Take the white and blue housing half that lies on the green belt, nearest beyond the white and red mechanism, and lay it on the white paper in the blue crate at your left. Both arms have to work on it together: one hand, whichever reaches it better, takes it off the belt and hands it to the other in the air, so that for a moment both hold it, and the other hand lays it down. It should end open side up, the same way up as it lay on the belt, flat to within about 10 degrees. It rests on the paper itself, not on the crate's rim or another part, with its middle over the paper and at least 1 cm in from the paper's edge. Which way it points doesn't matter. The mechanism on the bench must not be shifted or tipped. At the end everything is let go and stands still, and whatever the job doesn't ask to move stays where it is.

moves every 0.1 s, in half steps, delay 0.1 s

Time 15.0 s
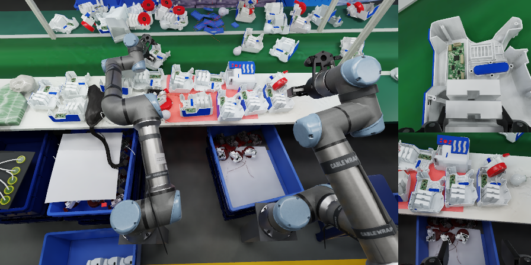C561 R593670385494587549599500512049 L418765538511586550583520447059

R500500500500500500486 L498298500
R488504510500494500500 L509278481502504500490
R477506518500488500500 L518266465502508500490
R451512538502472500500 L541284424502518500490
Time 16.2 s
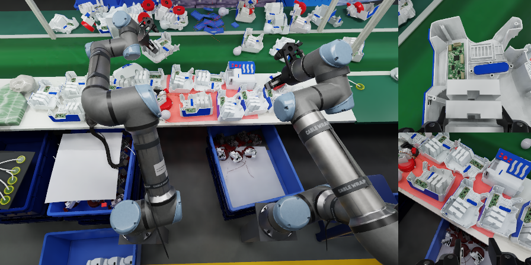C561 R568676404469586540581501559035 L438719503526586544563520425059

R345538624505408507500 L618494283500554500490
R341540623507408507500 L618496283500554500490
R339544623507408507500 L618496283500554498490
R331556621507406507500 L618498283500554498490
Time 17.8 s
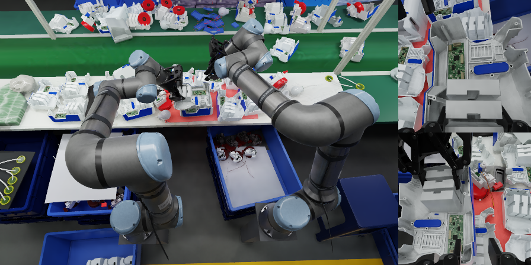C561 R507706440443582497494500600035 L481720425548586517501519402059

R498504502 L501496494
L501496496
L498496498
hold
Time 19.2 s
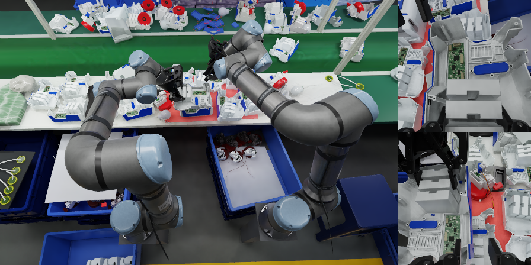C561 R506707440442582497494500600035 L481719424548586517501519402059

R449566491
R447570491
R452566494
R456560495
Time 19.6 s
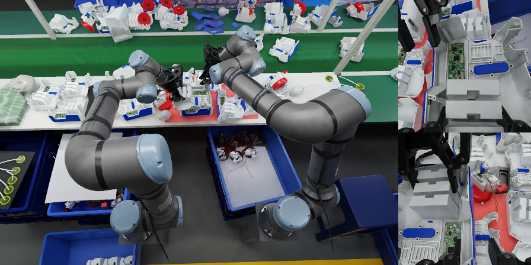C561 R499715439442581496493500600035 L481719424548586517501519402059

R462552496498500500493
R468546495498500500493
R476534496498500500493
R484524497
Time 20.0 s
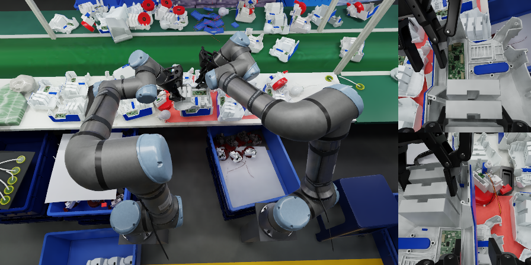C561 R496720439442581495493501600032 L481719424548586517501519402059

R490516498500500500471
R494512499500500500472
R496508497500500500472
R498506498
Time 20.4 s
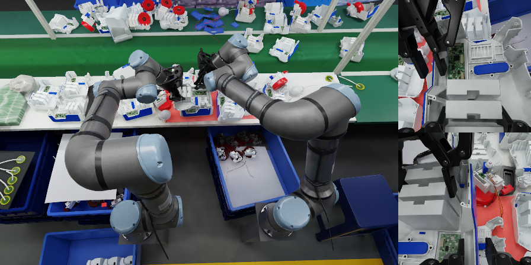C561 R494722439442581495493501600014 L481719424548586517501519402059

R500504498500500500486
R500502498500500500491
R500502498500500500491
R500502500500500500491
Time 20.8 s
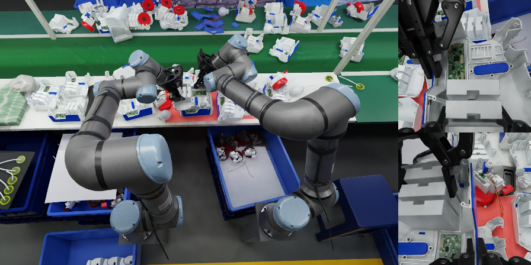C561 R494722439442581495493501600009 L481719424548586517501519402059

hold
hold
hold
L500500500500500500514
L500500500500500500513
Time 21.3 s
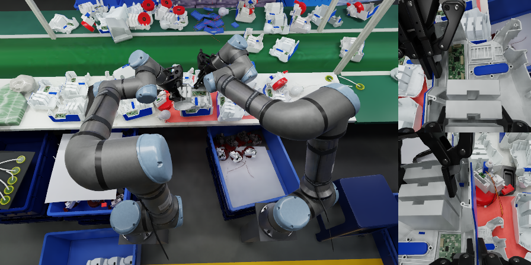C561 R494722439442581495493501600009 L481719424548586517501519402059

L500498500500500500513
L500498500500500500513
L490484496500500500511
R502496500 L483472493
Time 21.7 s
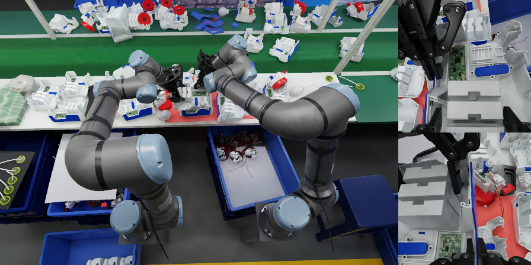C561 R494723439442581495493501600009 L481719424549586517501519402072

R502496500 L464438486
R502496500 L448408481
R485498491 L442364472498492498500
R470502483 L443328464498486498500
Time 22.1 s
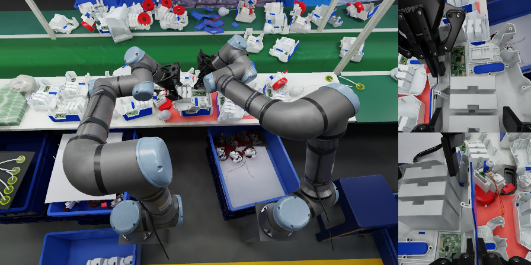C561 R494723438442581495493501600009 L477711423549586518501519402072

R437508465 L467298458495472493500
R408516448 L490280454493460491500
R371524425500502498491 L520274453492446488500
R341532408 L545272451490436486500
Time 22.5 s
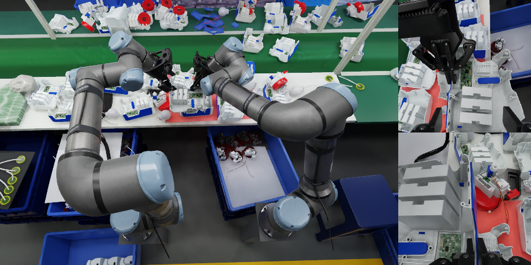C561 R488724435442581495493501600009 L473690419549585521511518402072

R319536396 L571280451488428486500
R306540388 L592290451487420483500
R299544382502502498491 L609310456487416482500
R295546380 L619330457487414482500
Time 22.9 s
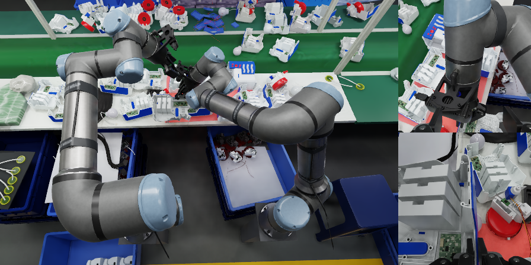C561 R464728422442582496494501600009 L482660413545583532543511411072

R294546377502504498491 L618360465489420482500
R294546377 L611386470489428484500
R294546377 L589416477492442486500
R291544379 L570438484494456489500
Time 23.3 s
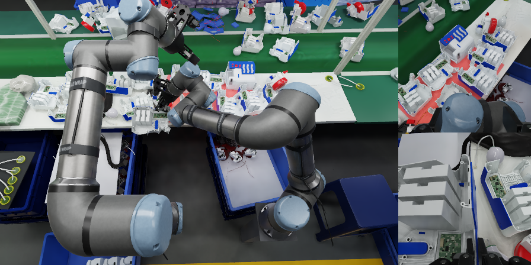C561 R440734408443582497495500600009 L496644409539582542570503429072

R291544379 L546464492495472493500
R289544379500502500491 L527480497497482495500
R291550381 L514490498498490498500
R291554381500504498491 L506496501
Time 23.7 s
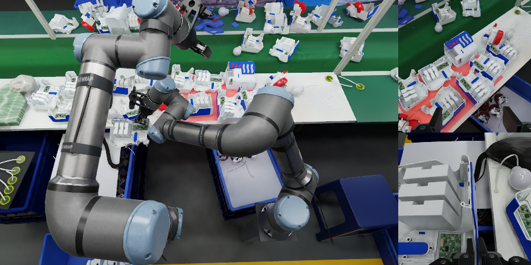C561 R418738395443582497495500600009 L501639407536582545578500437072

R292562385
R292570387
R295582394
R298594398
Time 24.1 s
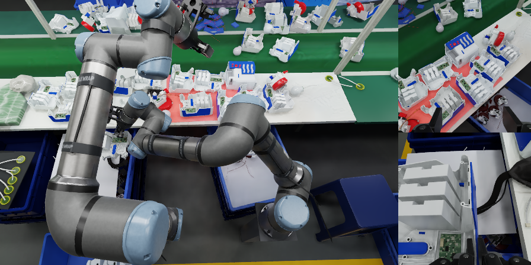C561 R390746380444583498497500600009 L502639407536582545579500438072

R303612407502502500491
R307624416
R316642428
R324656439
